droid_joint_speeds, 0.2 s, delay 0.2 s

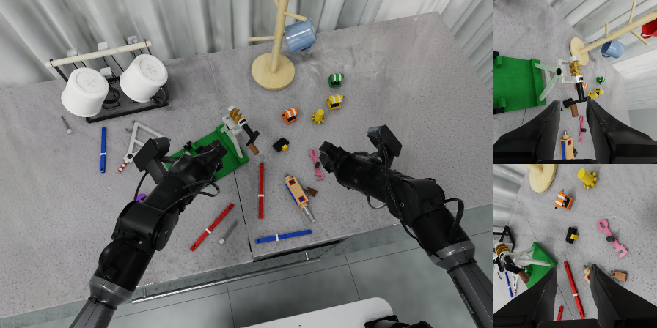R joints 1 79 -61 20 34 40, 376 -223 142, 67 27 -70, -45 -60 -66, 35. L joints -35 95 -83 -3 21 -60, 422 15 196, 71 -49 -51, 7 -67 74, 27. Camera 141 -2 759, 39 -7 -92, -20 -98 -1

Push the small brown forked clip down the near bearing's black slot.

[-0.01, 0.03, -0.03, -0.02, 0.12, 0.38, 0.66, -0.01, -0.21, 0.25, 0.47, 0.03, -0.14, 0.72]
